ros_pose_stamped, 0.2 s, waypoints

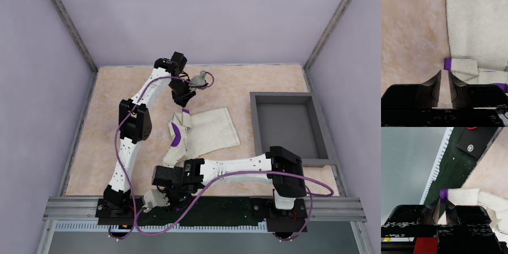R -7 74 89, -30 34 -89, 89 43 -14, 11. L 451 67 76, 2 -44 -90, -98 -17 6, 18. Camera -173 7 947, 50 3 -87, 1 -100 -3
right_pose: {position: {x: -0.0073, y: 0.0741, z: 0.0892}, orientation: {x: -0.531, y: -0.814, z: -0.064, w: 0.225}}
right_gripper: {position: 0.0114}
left_pose: {position: {x: 0.4506, y: 0.0671, z: 0.0763}, orientation: {x: 0.750, y: -0.622, z: 0.153, w: 0.167}}
left_gripper: {position: 0.0184}

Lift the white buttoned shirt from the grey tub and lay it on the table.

right_pose: {position: {x: -0.0261, y: 0.0527, z: 0.1004}, orientation: {x: -0.507, y: -0.828, z: -0.034, w: 0.235}}
right_gripper: {position: 0.0000}
left_pose: {position: {x: 0.4205, y: 0.0718, z: 0.0804}, orientation: {x: 0.771, y: -0.588, z: 0.131, w: 0.208}}
left_gripper: {position: 0.0324}
